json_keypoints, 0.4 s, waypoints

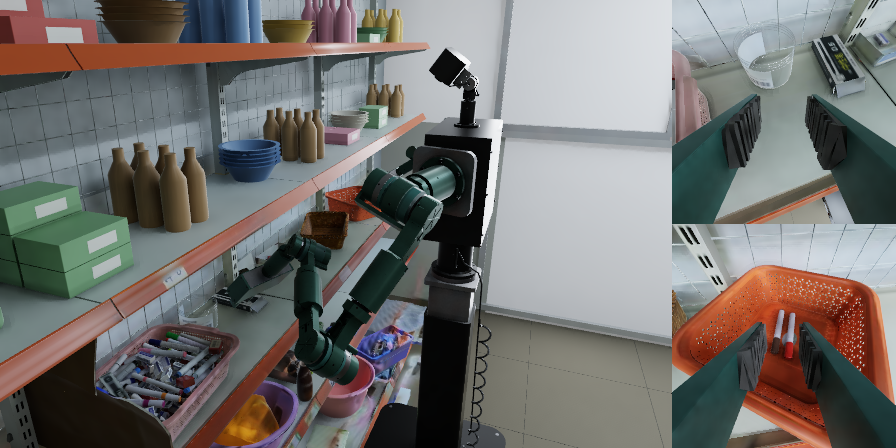R 458 -749 133, 81 -10 -58, -12 -99 -1, 28. L 455 384 128, 66 -22 -71, -32 -95 -1, 36. Camera -225 1396 779, 35 -87 -34, -93 -37 0
{"right": {"points": [360.7, -737.9, 202.7, 460.9, -725.7, 133.6, 455.0, -773.2, 133.2]}, "left": {"points": [375.1, 409.5, 213.5, 446.1, 357.0, 127.6, 463.8, 410.0, 128.0]}}

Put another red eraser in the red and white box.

{"right": {"points": [360.7, -737.9, 202.7, 460.9, -725.6, 133.4, 455.0, -773.3, 133.2]}, "left": {"points": [369.6, 449.7, 216.8, 437.7, 395.6, 129.7, 456.3, 447.1, 129.5]}}
